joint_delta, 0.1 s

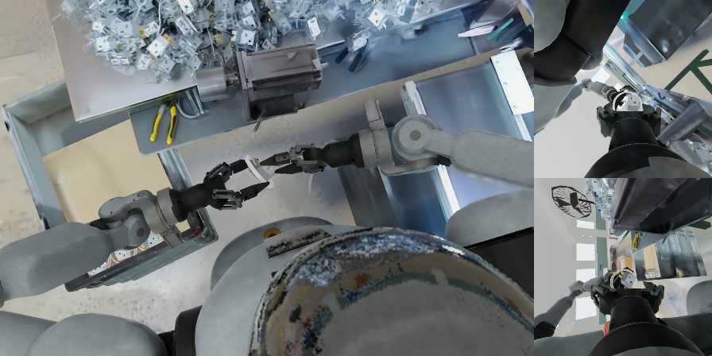R joints -72 22 -12 123 118 -28 -9, 245 -18 83, 17 94 -29, -6 -29 -96, 101. L joints 13 -26 90 -107 89 27 -43, 241 -3 80, 7 -100 0, 73 5 -68, 86. Camera 85 35 910, 17 -5 -98, -30 -95 0

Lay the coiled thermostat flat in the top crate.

R458379525507510514388501 L552557470512500469474481
